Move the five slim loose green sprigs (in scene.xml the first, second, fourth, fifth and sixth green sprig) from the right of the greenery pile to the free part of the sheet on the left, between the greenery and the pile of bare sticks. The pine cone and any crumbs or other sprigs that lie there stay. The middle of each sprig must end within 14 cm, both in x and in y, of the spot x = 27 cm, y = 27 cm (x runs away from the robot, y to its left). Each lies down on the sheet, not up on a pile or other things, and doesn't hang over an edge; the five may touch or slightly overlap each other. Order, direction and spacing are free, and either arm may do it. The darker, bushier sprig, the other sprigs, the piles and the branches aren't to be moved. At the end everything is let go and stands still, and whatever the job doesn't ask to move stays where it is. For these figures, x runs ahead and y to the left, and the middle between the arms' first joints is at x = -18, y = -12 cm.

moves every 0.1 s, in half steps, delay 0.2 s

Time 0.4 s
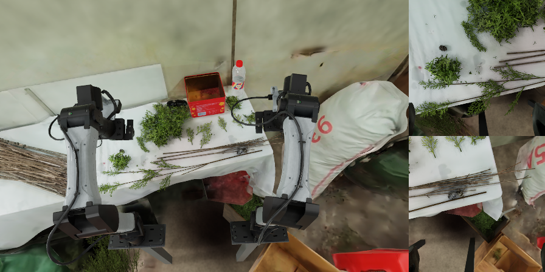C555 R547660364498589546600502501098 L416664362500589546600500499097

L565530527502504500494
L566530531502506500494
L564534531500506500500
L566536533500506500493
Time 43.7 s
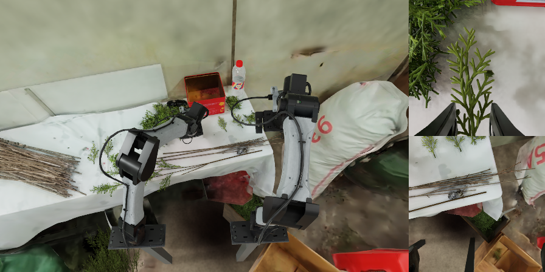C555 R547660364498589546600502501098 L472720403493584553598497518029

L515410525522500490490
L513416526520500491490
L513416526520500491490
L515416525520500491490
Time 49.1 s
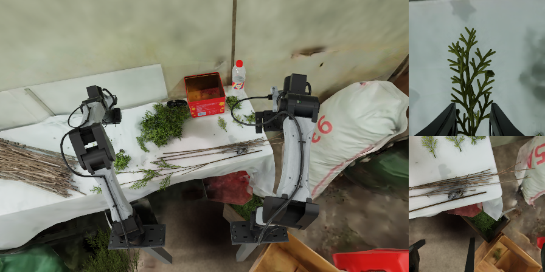C555 R547660364498589546600502501098 L381719420495589546600501508029

L481566513503510497490
L494558508503508497490
L503556497500508494490
L508540492498508492516
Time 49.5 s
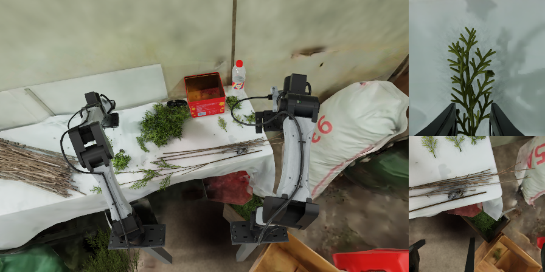C555 R547660364498589546600502501098 L376727422495588548600503506029

L507526494499508494516
L505516495500506494514
L505512497500506494500
L507514494499506494500
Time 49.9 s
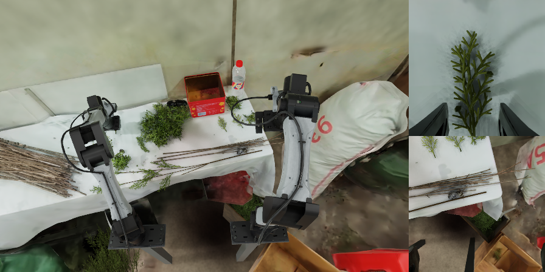C555 R547660364498589546600502501098 L376731422495588548600503505043

L505512495499506494500
L501480504510504499500
L498448515522504505500
L513406511527502508500
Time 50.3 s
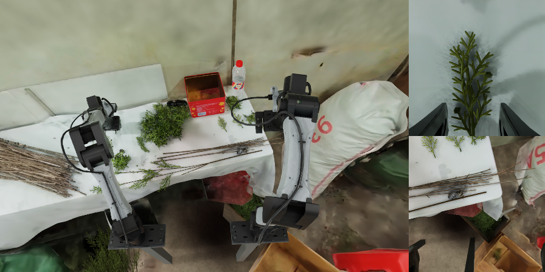C555 R547660364498589546600502501098 L376732422497587548600502504044

L530358505529502509500
L527360508527502508500
L549360504527500508500
L584382489520500505500
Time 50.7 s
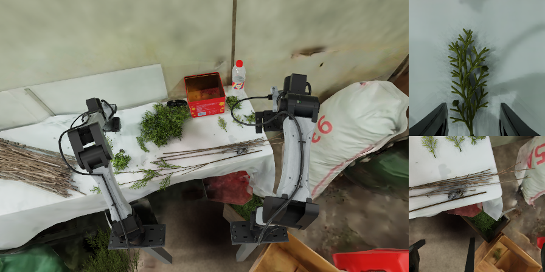C555 R547660364498589546600502501098 L377727421496584554600503503044

L604404480513500503500
L600406487515498502500
L582414489515494502500
L578430488513490503500
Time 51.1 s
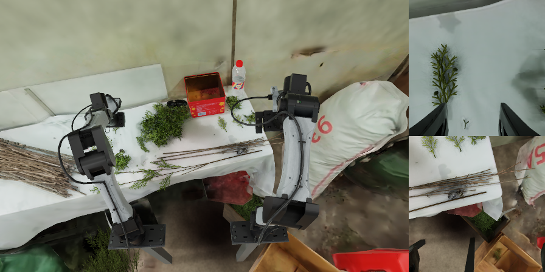C555 R547660364498589546600502501098 L389715419497580559600504500044

L580442490513490503500
L582446491511492503500
L583450493511492503505
L581450494513490503505
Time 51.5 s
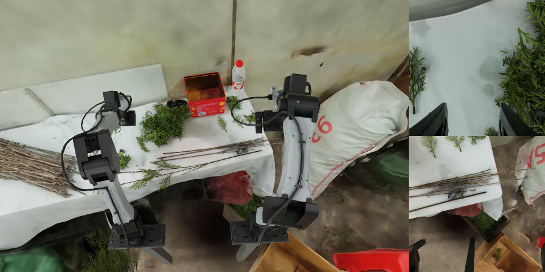C555 R547660364498589546600502501098 L403711417497579561600504499044

L581452494515490502500
L581452494515488500500
L581452494513488501500
L579452494515488500500
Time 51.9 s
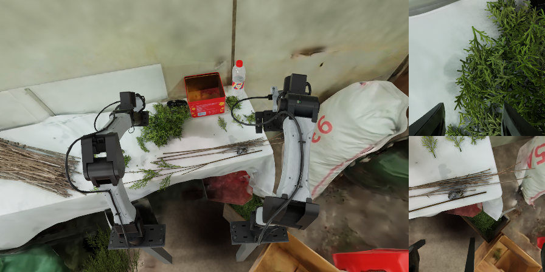C555 R547660364498589546600502501098 L418710415498578562600504499048

L579452494515488500500
L579452492515488500500
L579452492515488500500
L579452492515488500505
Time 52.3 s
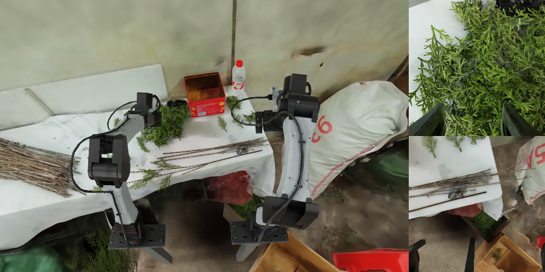C555 R547660364498589546600502501098 L434710414497578563600504499048

L579452494516488498505
L578454497516488498500
L578454499516488498500
L581456502514488498500
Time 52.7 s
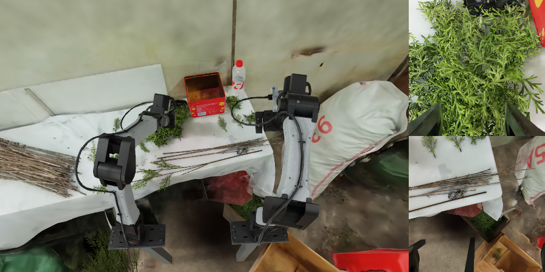C555 R547660364498589546600502501098 L447710412497577564600504499052

L582456506514488498500
L584462507514488498500
L583470503512488499500
L582472504512488499500
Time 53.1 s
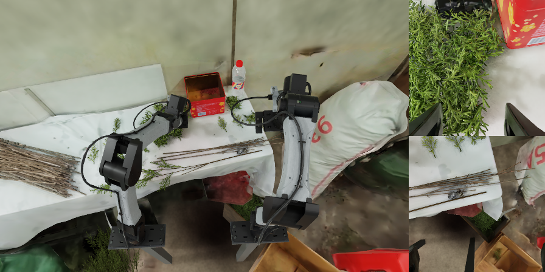C555 R547660364498589546600502501098 L461708411497575566600504500052

L582474504512488497500
L583476503514488497500
L583480503514488497500
L583488501512490499505
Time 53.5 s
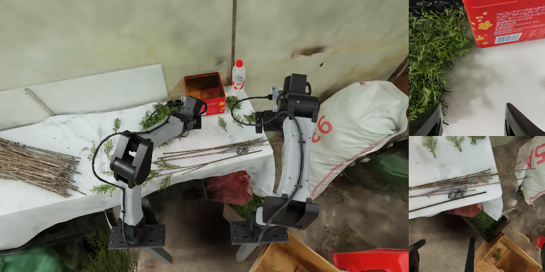C555 R547660364498589546600502501098 L475709410497574567600504500052

L582494500512490499505
L579496501512488499500
L579500501512488497500
L579500501512490497500
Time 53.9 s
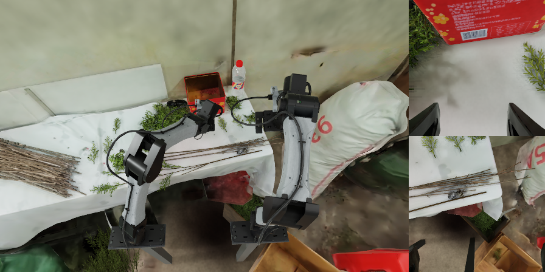C555 R547660364498589546600502501098 L489712409497573568600504501057

L574500500512490497500
L554490501512490497500
L546486501512490497500
L540484504512490499500
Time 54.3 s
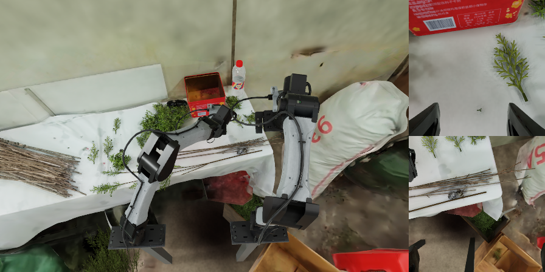C555 R547660364498589546600502501098 L501717408496572569600503502057

L542484504512492499500
L539486500512494499500
L533484500510494499500
L530480503510494498500
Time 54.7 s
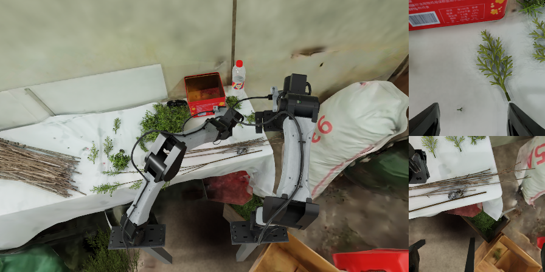C555 R547660364498589546600502501098 L507720407495572570600503503057

L528476503512494497500
L527478501510494498500
L527480501510494499500
L527480501510494499500
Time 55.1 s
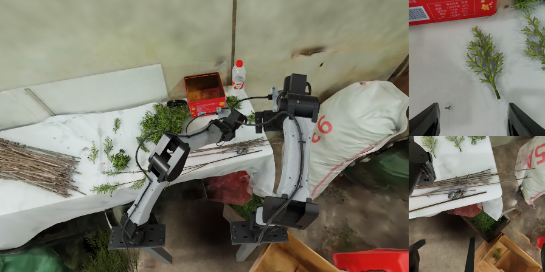C555 R547660364498589546600502501098 L509721407495571570600503503057

L521478501510494499500
L515476502510494499500
L511472503510494498500
L511472503510496498500
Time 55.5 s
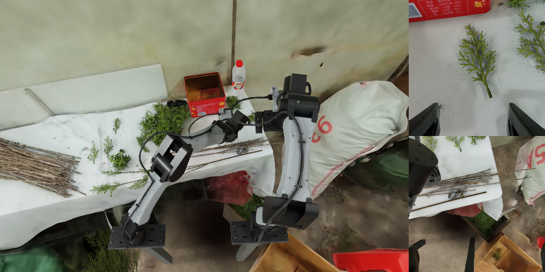C555 R547660364498589546600502501098 L512722407495571570600503504057

L511472501508496500500
L511472501508496500500
L511476501508496498500
L506486500506498499500
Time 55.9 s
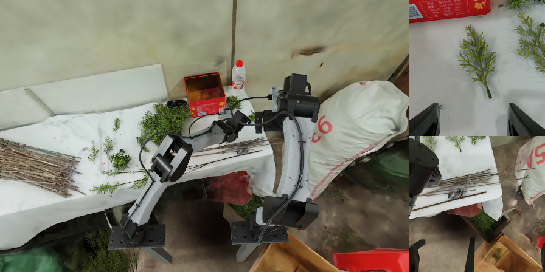C555 R547660364498589546600502501098 L512721407495570571600503504057

L500494500
L499496502
L500496502
hold
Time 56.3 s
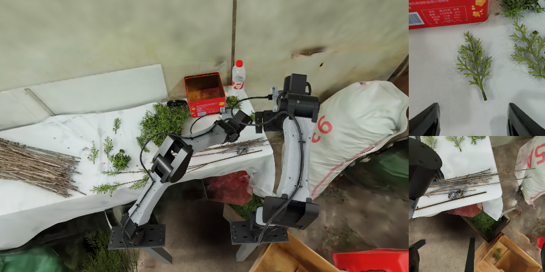C555 R547660364498589546600502501098 L513719407494568573600503506057

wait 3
L500506525
L498516548
L498532566498504500506
L487548569497506503506
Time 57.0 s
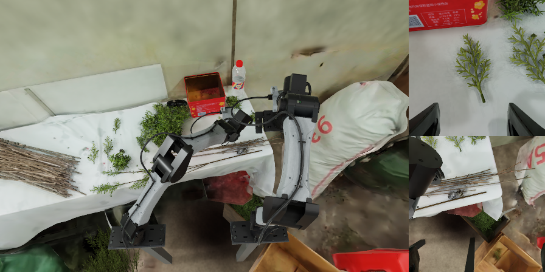C555 R547660364498589546600502501098 L515718410495567574600501506057

L483548556495506503500
L489548536493506504500
L498544523495508503500
L502542516496508501500
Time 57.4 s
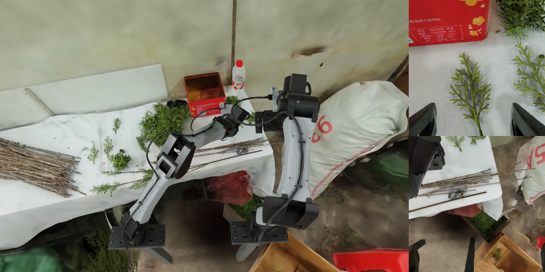C555 R547660364498589546600502501098 L513724419494567574600502506062

L495542514495506503500
L490542511495504503500
L490540511495504503500
L490538509494502501500
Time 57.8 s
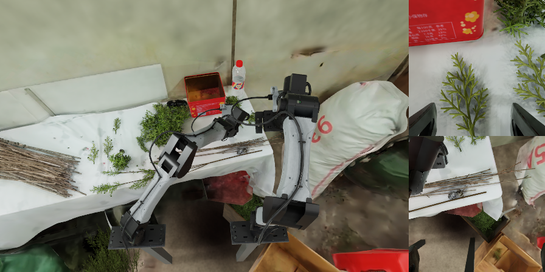C555 R547660364498589546600502501098 L514728420496567575600501505062

L489540507493502504500
L489534507494502501500
L490530509494502501500
L490526509
